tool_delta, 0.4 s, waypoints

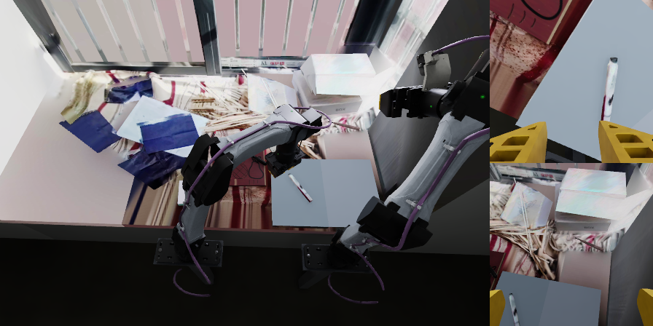R 377 485 470, -13 62 77, 99 1 16, 89. L 116 763 430, 2 100 1, 84 -2 54, 32. Camera 907, 0 86 51, 100 0 0

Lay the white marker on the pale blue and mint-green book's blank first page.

R500500500500500500501 L502492507504500500499
